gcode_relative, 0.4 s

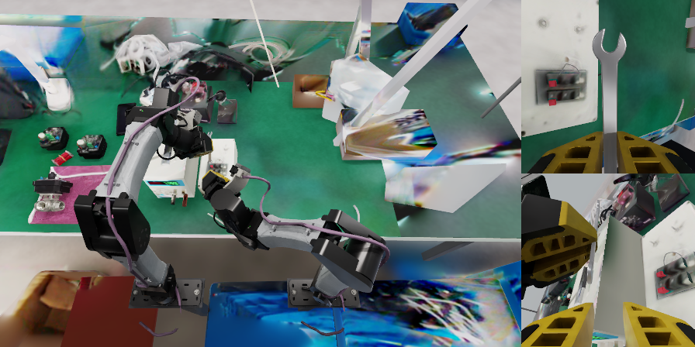R 293 94 195, 89 40 -20, 11 -62 -78, 20. L 366 115 217, 25 -53 -81, 4 -83 55, 9. Camera -110 -26 895, 51 -2 -86, 0 -100 2

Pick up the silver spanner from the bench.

T1 G91 G1 X0.4 Y0.3 Z-0.6 A-0.2 B0.1 C0.3 S18.7
T2 G91 G1 X-0.1 Y1.8 Z-0.2 A0.3 B0.0 C0.2 S0.0
